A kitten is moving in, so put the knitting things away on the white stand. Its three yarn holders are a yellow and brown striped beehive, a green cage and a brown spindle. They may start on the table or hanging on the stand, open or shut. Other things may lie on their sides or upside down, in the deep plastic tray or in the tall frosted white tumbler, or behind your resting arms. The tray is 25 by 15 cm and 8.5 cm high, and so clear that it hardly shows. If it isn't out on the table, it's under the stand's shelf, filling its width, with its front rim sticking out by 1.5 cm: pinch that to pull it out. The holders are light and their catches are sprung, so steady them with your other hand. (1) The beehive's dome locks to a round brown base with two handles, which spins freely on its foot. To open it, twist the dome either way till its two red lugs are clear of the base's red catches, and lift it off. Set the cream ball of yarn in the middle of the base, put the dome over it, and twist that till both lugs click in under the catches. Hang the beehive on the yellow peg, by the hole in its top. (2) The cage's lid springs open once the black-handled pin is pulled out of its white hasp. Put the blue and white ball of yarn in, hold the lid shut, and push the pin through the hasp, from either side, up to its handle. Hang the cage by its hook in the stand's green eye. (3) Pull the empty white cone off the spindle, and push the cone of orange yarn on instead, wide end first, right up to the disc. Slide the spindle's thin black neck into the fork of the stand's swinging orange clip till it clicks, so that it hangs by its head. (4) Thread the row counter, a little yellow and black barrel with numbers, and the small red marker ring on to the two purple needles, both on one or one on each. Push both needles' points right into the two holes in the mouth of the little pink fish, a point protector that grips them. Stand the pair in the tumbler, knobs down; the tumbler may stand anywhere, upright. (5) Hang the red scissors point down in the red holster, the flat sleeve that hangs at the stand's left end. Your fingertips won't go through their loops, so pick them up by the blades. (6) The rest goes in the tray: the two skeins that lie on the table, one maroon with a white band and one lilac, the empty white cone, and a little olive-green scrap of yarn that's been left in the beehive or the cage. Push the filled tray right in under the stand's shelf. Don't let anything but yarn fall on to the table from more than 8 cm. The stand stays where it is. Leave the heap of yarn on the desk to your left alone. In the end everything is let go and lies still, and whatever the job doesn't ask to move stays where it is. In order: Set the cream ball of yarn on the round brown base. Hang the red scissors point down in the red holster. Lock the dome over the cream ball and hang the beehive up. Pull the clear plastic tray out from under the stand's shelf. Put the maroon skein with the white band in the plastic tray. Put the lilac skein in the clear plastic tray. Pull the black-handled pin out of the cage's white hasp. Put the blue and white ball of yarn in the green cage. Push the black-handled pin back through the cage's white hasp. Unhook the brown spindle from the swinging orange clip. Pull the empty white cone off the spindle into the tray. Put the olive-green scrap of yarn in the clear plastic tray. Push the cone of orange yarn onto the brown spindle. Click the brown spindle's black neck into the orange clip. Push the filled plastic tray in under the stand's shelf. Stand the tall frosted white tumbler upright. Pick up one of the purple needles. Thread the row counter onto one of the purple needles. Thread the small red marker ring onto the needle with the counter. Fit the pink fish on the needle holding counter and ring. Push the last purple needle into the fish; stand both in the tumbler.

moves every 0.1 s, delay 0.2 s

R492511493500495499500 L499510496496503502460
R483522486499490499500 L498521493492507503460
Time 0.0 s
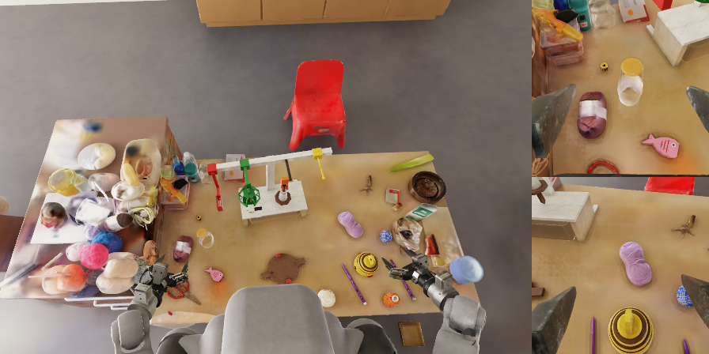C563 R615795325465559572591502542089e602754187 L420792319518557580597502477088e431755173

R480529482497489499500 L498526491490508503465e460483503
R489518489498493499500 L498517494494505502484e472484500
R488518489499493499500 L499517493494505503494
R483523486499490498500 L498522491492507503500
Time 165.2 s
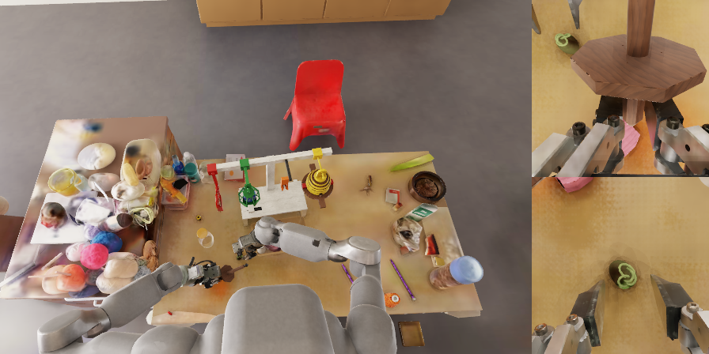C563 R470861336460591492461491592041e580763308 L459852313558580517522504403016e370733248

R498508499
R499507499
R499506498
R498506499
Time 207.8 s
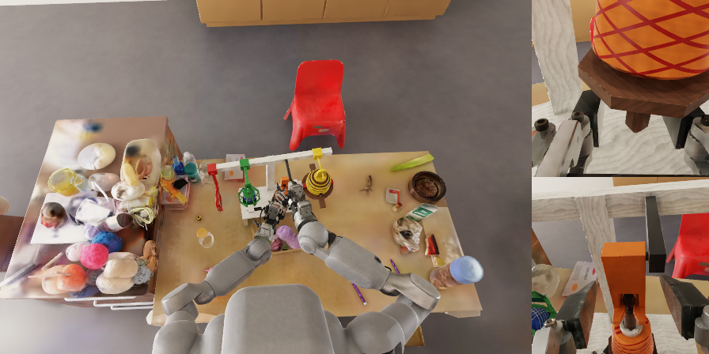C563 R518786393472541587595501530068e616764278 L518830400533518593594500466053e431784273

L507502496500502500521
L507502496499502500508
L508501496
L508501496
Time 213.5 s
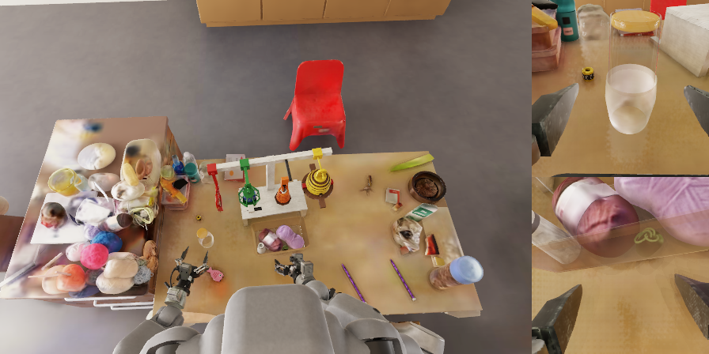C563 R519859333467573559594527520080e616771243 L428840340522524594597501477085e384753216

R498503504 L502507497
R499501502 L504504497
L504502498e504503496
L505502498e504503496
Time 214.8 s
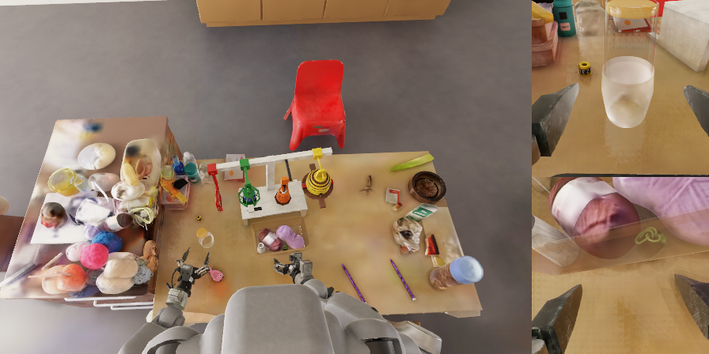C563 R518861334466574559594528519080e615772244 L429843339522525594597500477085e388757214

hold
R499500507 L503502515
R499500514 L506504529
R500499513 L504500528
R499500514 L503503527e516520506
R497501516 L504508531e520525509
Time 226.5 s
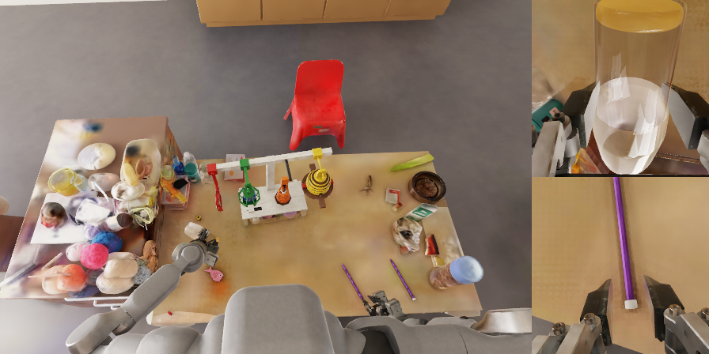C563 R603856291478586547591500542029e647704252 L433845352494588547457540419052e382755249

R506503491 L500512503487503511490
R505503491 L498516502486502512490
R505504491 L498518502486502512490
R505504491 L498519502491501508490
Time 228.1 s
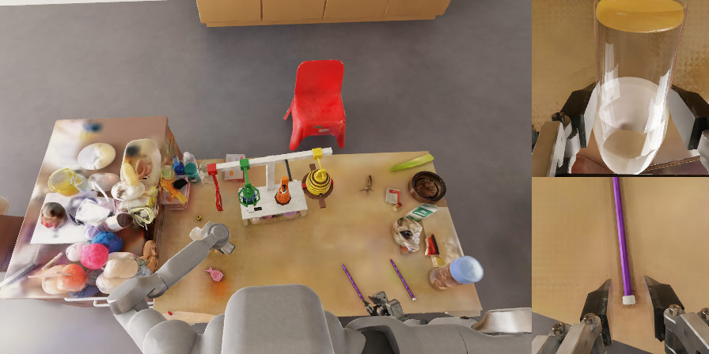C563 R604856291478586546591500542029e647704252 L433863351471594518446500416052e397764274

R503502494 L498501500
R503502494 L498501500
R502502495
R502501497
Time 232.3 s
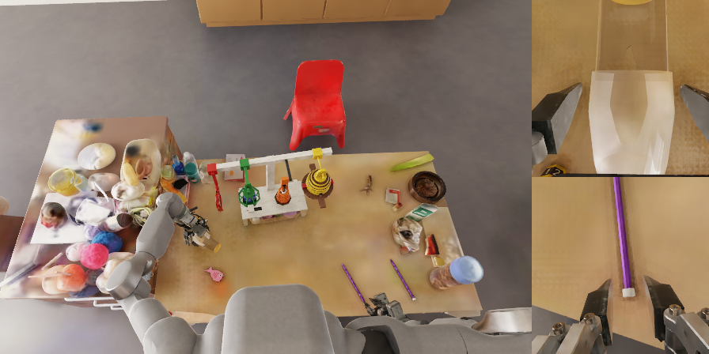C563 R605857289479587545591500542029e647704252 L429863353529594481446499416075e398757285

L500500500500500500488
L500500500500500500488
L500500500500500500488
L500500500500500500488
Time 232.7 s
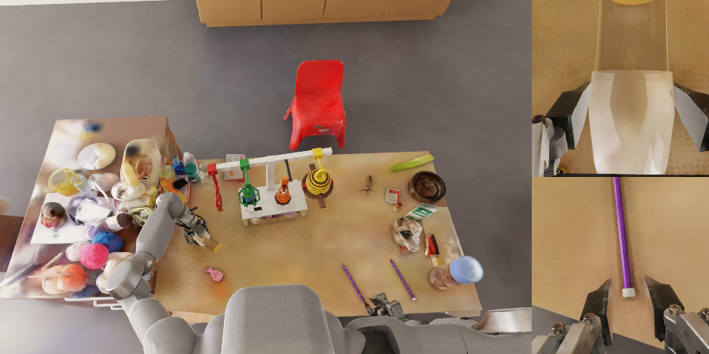C563 R605857289479587545591500542029e647704252 L429863353529594481446499416060e398757285

L500500500500500500488
L500500500500500500488
L500500500500500500494
L500500500500500500494
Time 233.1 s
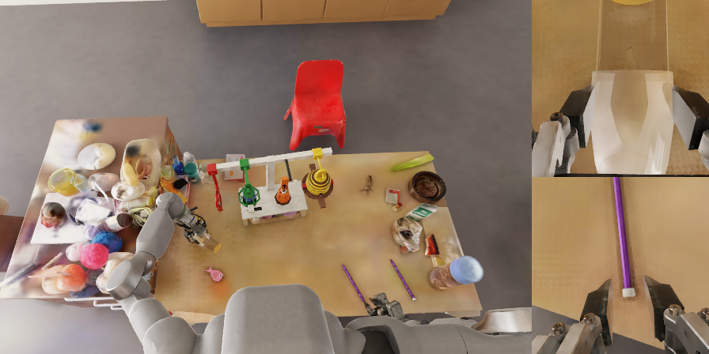C563 R605857289479587545591500542029e647704252 L429863353529594481446499416053e398757285

L500500500500500500494
L500500500500500500504
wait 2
L499483500503501503490
L499466500507503505490
L501469503511506508490
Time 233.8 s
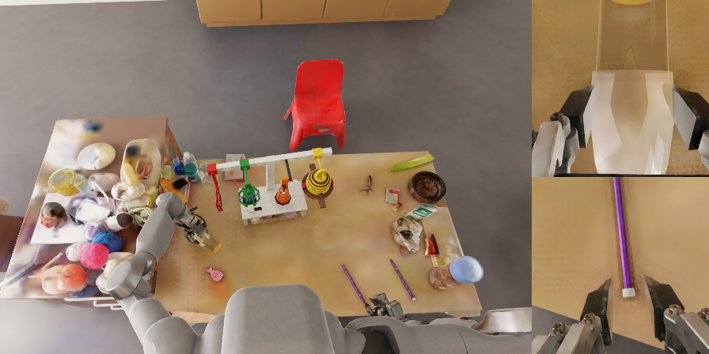C563 R605857289479587545591500542029e647704252 L429861353527594482446499416053e395755283

L504481503514507510490e477483481
L507488499514508510490e480484482
L502489497513509511490
L505490499513508510490
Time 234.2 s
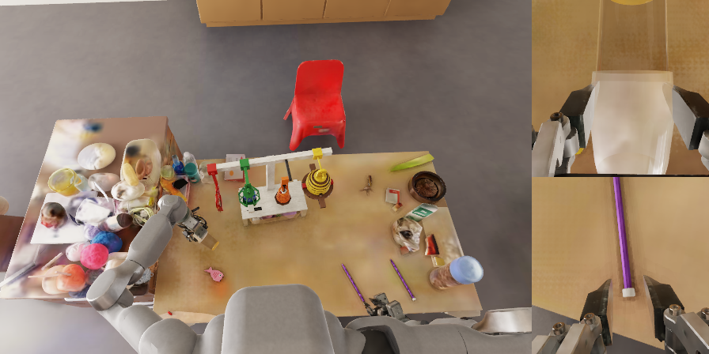C563 R605857289479587545591500542029e647704252 L428852354512599498440506420053e387750276

L504492498513507510490
L504492498514507510490
L504493498514508511490
L505493497513508511490
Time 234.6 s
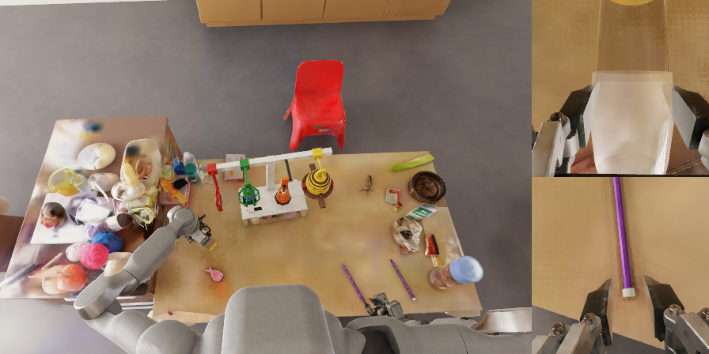C563 R605857289479587545591500542029e647704252 L427849355497598518431511429053e382747269

L505494497513507510490
L503494498513507510490
L502495497512507510490
L502494498512507510490
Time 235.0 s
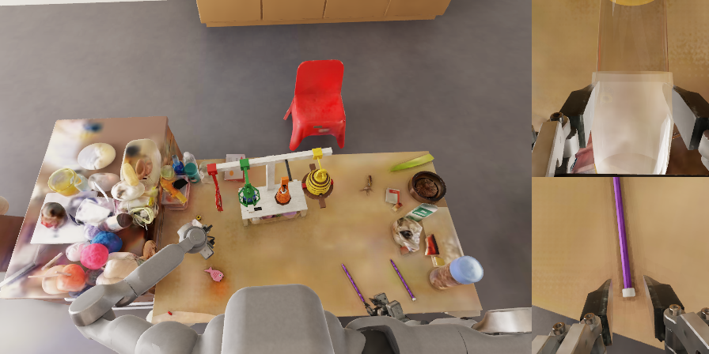C563 R605857289479587545591500542029e647704252 L427846355484591539422513439053e380747265

L502494498513507511490
L502495497513506511490e502508489
L501498495512506510490
L501499495513507510490
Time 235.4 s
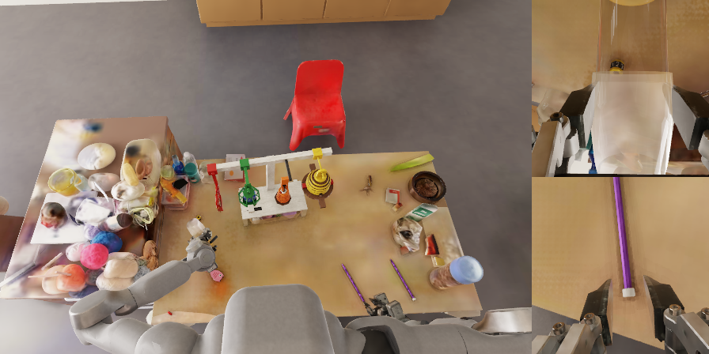C563 R605857289479587545591500542029e647704252 L427843356475577558415511449053e380748261

L499500495513507511490
L497502494512506511490
L495503494512506511490
L494503494512506511490
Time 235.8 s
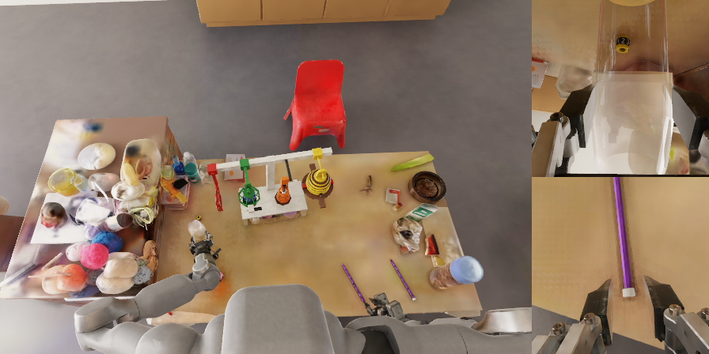C563 R605857289479587545591500542029e647704252 L426841355471556577408507461053e381752257

L493504493512506512490
L495509495508503508490e509516486
L496514496503501504490e509515485
L496510499502501502490
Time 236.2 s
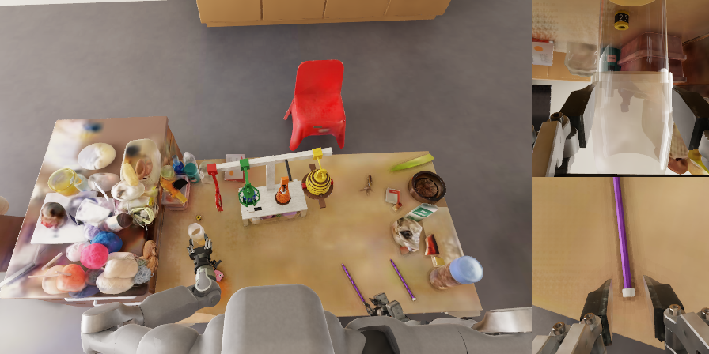C563 R605857289479587545591500542029e647704252 L425843354471541586405501467053e383756255

L496507501
L498505502502500502490
L499504502503501502490e507510490
L498506500e506510487
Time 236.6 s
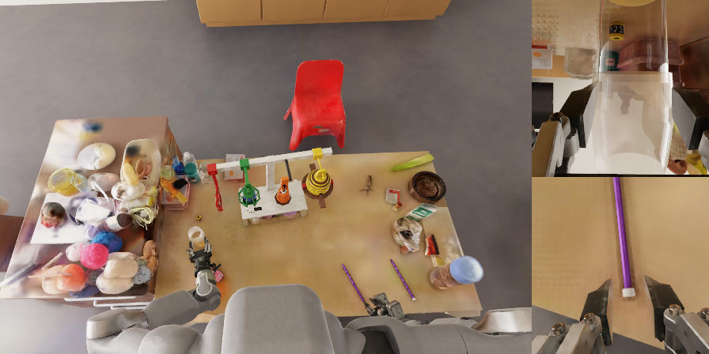C563 R605857289479587545591500542029e647704252 L424846354470538587405499468053e386760251

L495508498501500502490
L498503501
hold
L499499501
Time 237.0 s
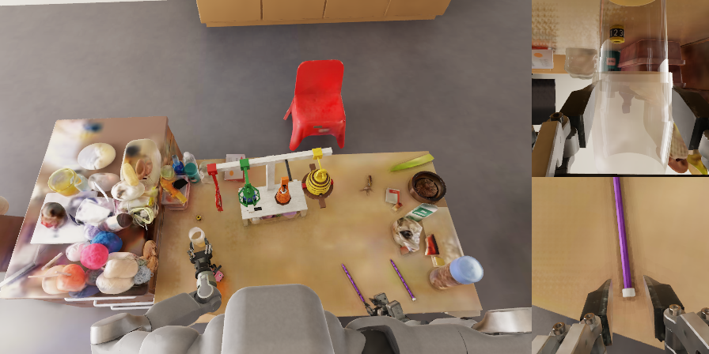C563 R605857289479587545591500542029e647704252 L424849353470536588405498469053e388763249

L500499501
L500499501
hold
L500499501500500500535
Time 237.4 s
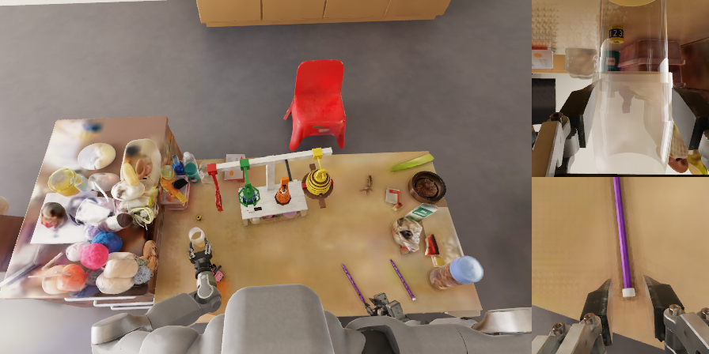C563 R605857289479587545591500542029e647704252 L424849353470536589405498469053e388763249

L500499501500500500535
L500499501500500500527
L500500500500500500510
hold
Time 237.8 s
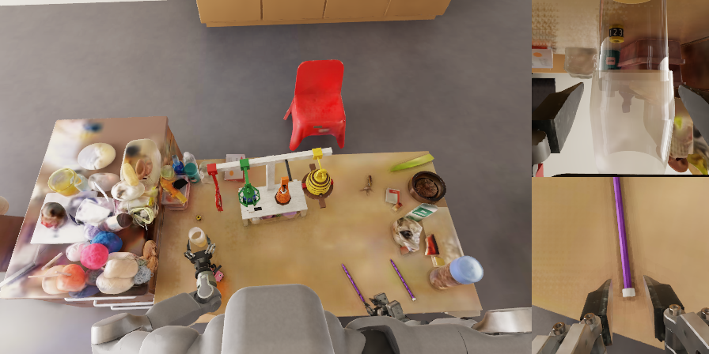C563 R605857289479587545591500542029e647704252 L424848354470536589405498469086e388763249

hold
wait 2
L505494487
L509488474
L513488466
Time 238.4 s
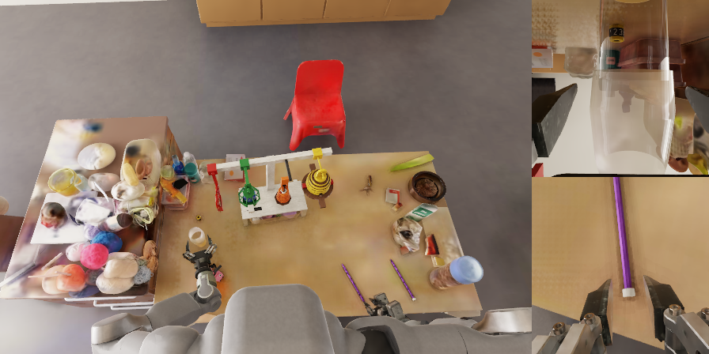C563 R605857289479587545591500542029e647704252 L424847353470535589405498469087e387762248

L509494478e499499479
L507478485e494493478
L504459485
L501449495497498496500
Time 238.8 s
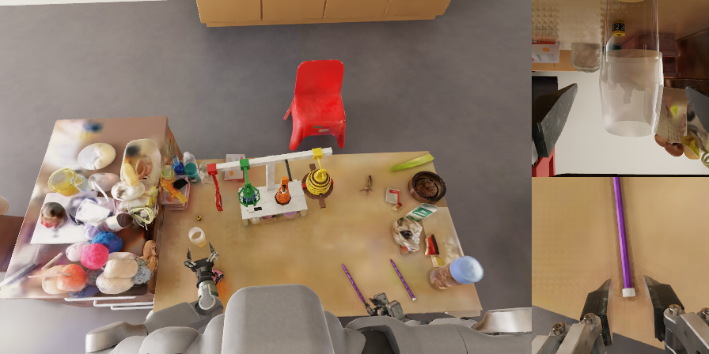C563 R605857289479587545591500542029e647704252 L427841343470536588405497469087e384759243

L496449506494496493500
L489451519493494491500e484474498
L486459522491492489500e488478500
L483464523491491489500
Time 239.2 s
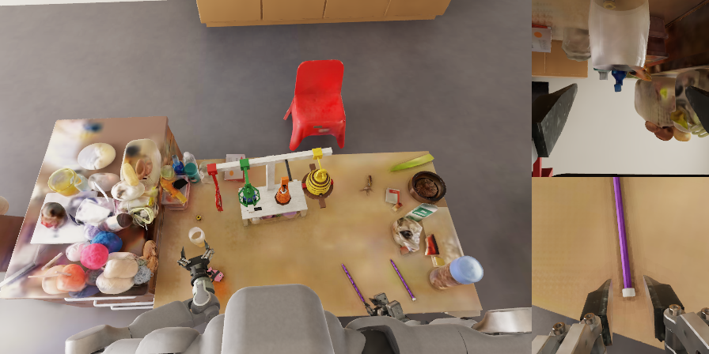C563 R605857289479587545591500542029e647704252 L423822344467550580408502461087e377748241

L484465525491492490500
L485470525491492490500
L485474526491491490500
L487484524490491490500
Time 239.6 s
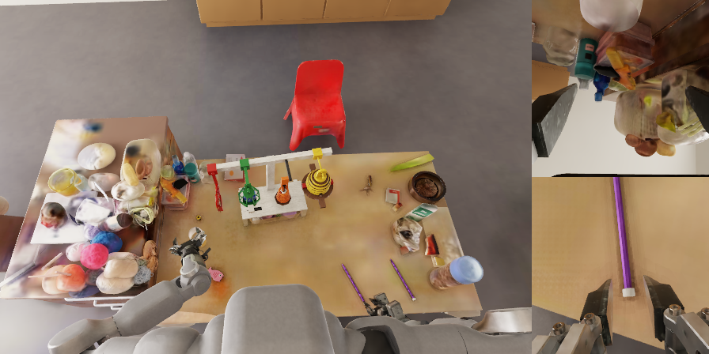C563 R605857289479587545591500542029e647704252 L418813351467566568414508450087e375744245

L489491526491491490500
L491500524490491490500
L492506523489490490500
L494513523489490490500
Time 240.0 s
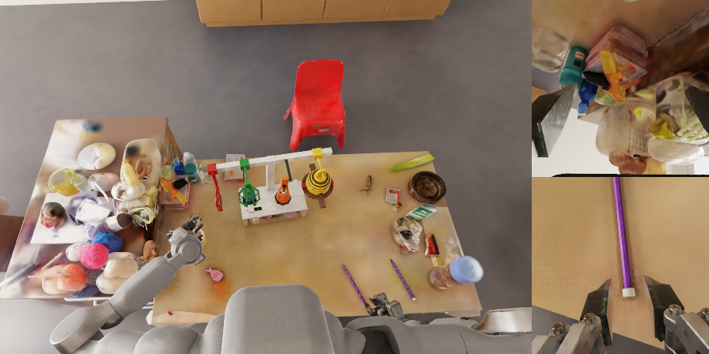C563 R605857289479587545591500542029e647704252 L415810359471581551422511438087e377746254

L497518522489490490500
L498523520489490490500e514505535
L500526521489490490500e513500537
L499527520488490491500
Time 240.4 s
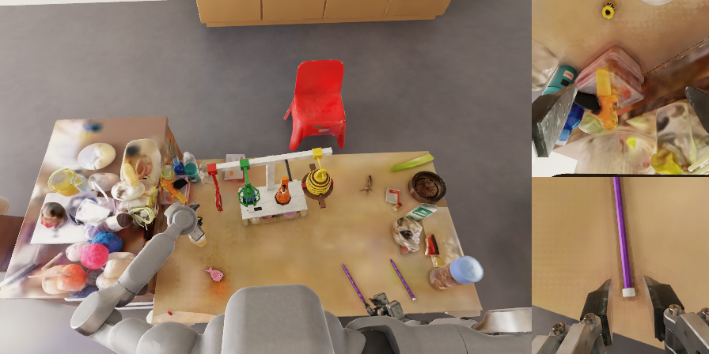C563 R605857289479587545591500542029e647704252 L417817367479592533433511427087e384752266

L500529519487491490500
L500530519487490490500
L499530518488489490500e519493539
L499533515490492492500e515489533
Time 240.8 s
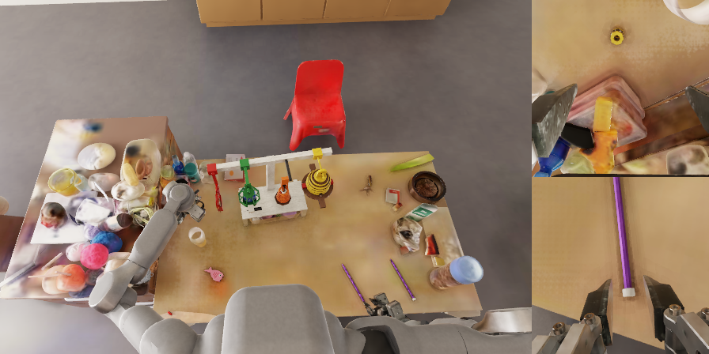C563 R605857289479587545591500542029e647704252 L419828375490599513444505417087e392753281

L492534511492494496500
L498534506493495495500
L498521503496496497500
L496516501e502494508
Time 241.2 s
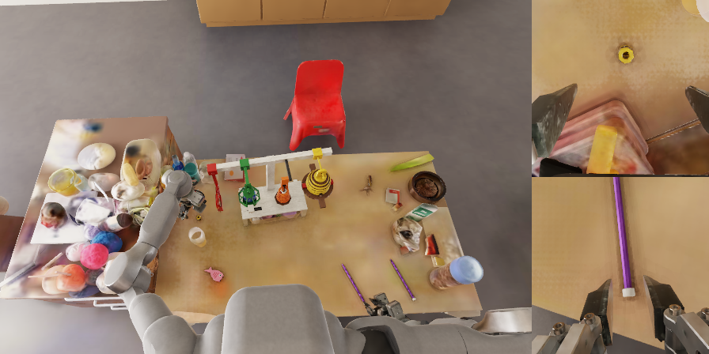C563 R605857289479587545591500542029e647704252 L420841380500600501452501412087e399752292

L499517501e500493506
L496518498
L498515498
L500512498
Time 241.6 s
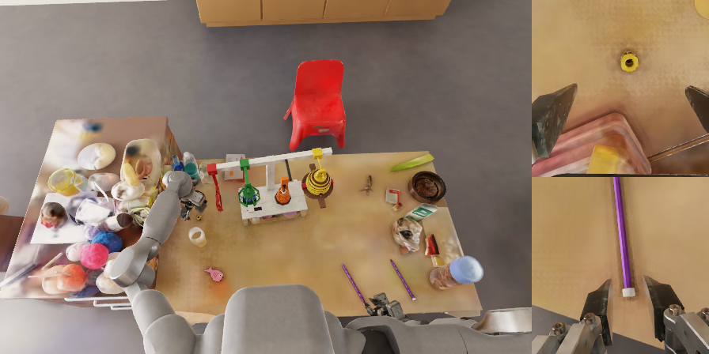C563 R605857289479587545591500542029e647704252 L419848381500600500454500411087e402751295

L500511498
L500509498e501496504
L500508498e500495505
L497506499
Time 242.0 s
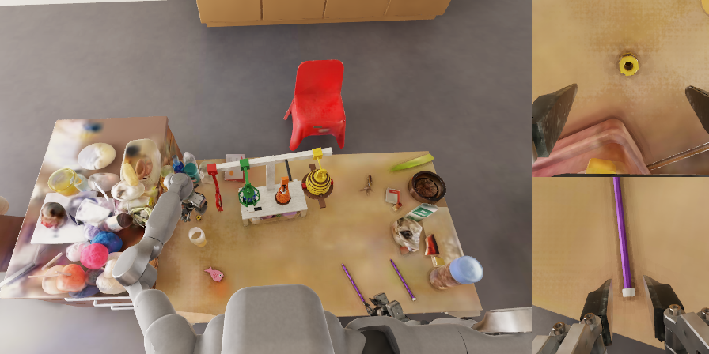C563 R605857289479587545591500542029e647704252 L420852381501600500454500411087e403752295

L497506499
L499506500
L500504499
L500502499
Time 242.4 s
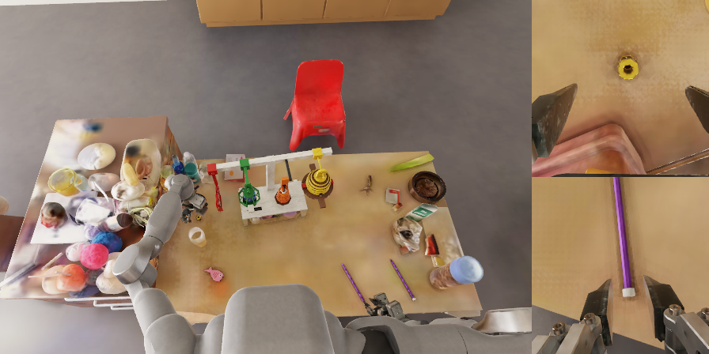C563 R605857289479587545591500542029e647704252 L419854381500600500454500411087e403751296

L500502499
L500502499
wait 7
R497511506 L500508499499500500460
R494520511 L500514499499500500460
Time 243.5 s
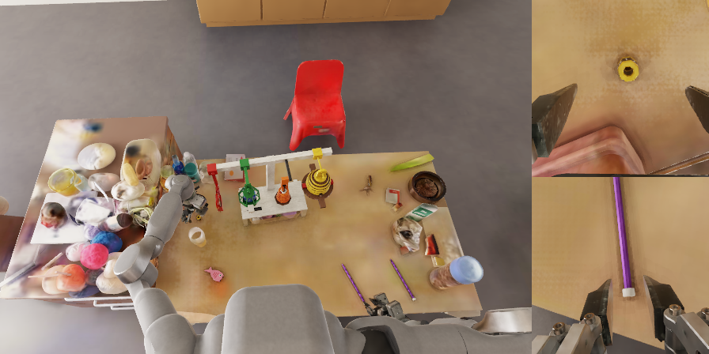C563 R605857289479587545591500542029e647706251 L419855381500600500454500411087e404752296

R493520516 L500515499500500500462
R495516515 L498512499500500500481
R498510511 L499508499499500500492
R499505507 L500508500
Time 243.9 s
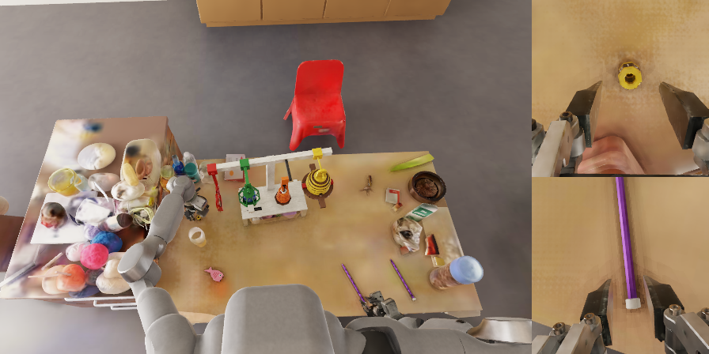C563 R603865292479587544590500543029e647712247 L420860381500600499453500412042e406753297

R499503505 L500509501
R499502504 L499508500
R499501504 L499507499
R499501504 L499506499
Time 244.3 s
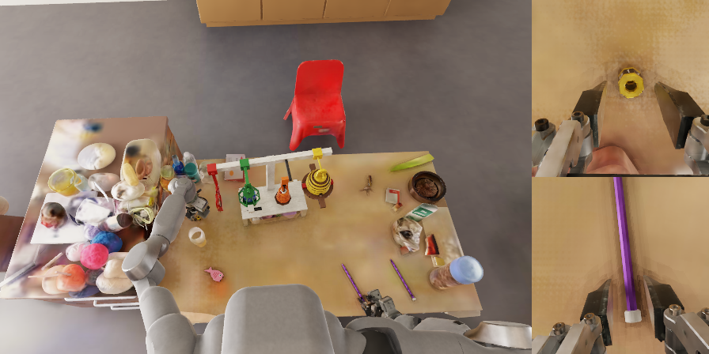C563 R602867293479587545591500542029e646715245 L420863381500600499453499412040e408754298

R499501503 L500506500
R499501503 L499506500
R499502503 L499506499
R500502503 L499504499
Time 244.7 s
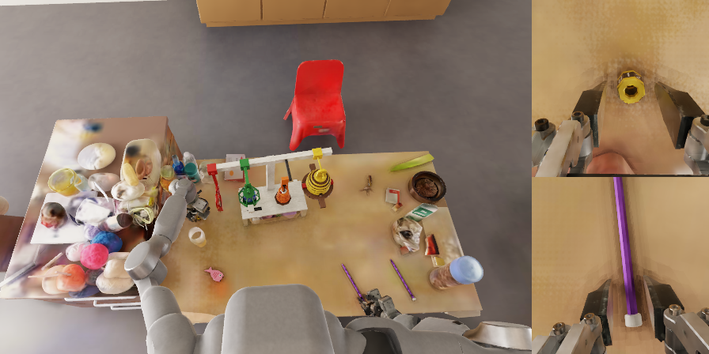C563 R602867294479587545590500543028e646716244 L420866381500600499453499412040e410754299

R500502501
hold
hold
hold
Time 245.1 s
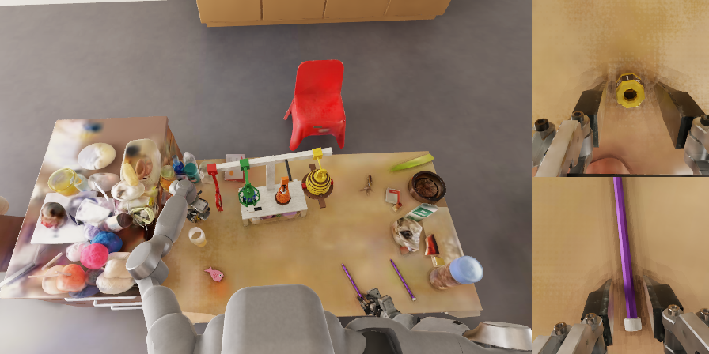C563 R602867295479587545590500543028e646716244 L420867380500600499453499412040e410755299

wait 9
R500502501500501500472 L500500500500500500460
R500502501500501500472 L500500500500500500460
R498501499500500501482 L500500500500500500471
R499500500500500500494 L500500500500500500479
R500500499500500500494 L500500500500500500479
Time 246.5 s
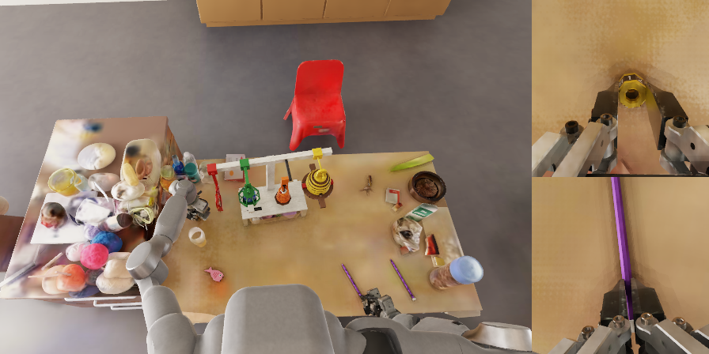C563 R602868295479587545591500542007e646717244 L420867380500600499453499412021e410755299

R500500499500500500494 L500500500500500500479
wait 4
R493481502501496500494 L503478498502501498490
R486463505503492501494 L507455495503501495490
R480467509504489501494 L511452494505502492490
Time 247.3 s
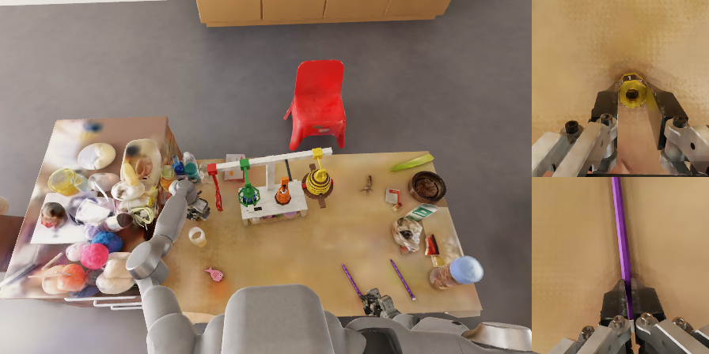C563 R601865295478586545590500543007e646715245 L420864379501600499453499412021e407754297

R478482507503489500494 L519462493507504490490
R478488508504489501494 L518468488506504491490
R486491510504493501494 L511479492504503494490
R487491510503494500494 L512478493505503494490
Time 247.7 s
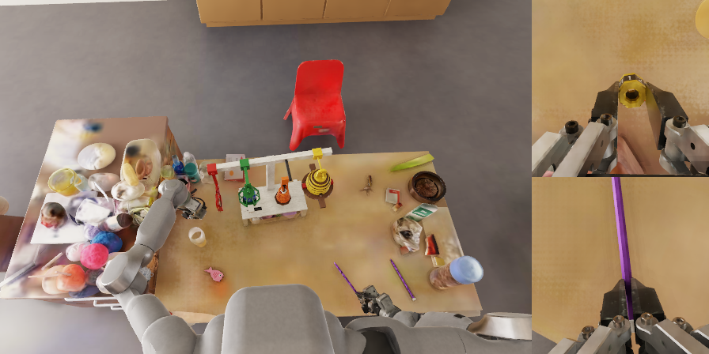C563 R593856297470584546582498558007e647708249 L424848376513599506451512414021e394750287

R481488511504490500494 L515473489505503491490
R477486513505489501494 L514467488506503490490
R486491510503493501494 L510478493504502494490
R486491510503493501494 L511480491504502494490
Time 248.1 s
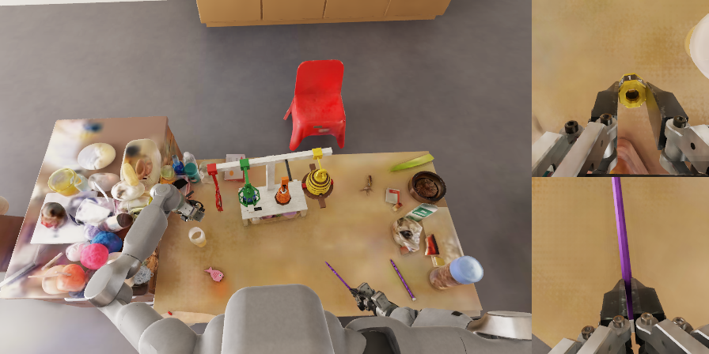C563 R586852300464581546574495567007e647708250 L429837372525596512450523417021e386747278

R482488511505490500494 L517475487506503491490
R478486513506489501494 L515470485507504490490
R486491509503493501494 L512482490504503494490
R486491510503493500493 L513485488504502494490
